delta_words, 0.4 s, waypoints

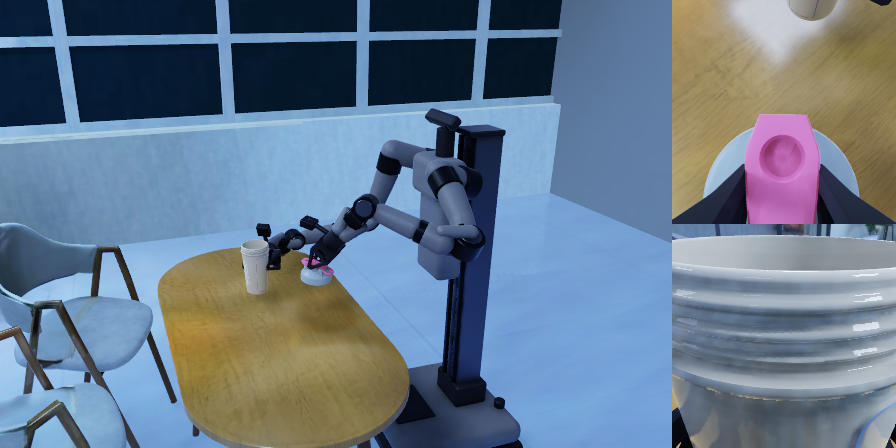R -252 761 1702, -21 1 -98, -98 0 21, 76. L -65 696 1576, -57 77 28, 40 -3 92, 33. Base. Camera 900, 0 34 94, 100 0 0

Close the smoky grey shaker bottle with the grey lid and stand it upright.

R right 7 up 3 away 6 ccw 4 close 41 L left 18 up 38 away 10 tipaway 1 cw 7 tipleft 1 close 33 B500500500
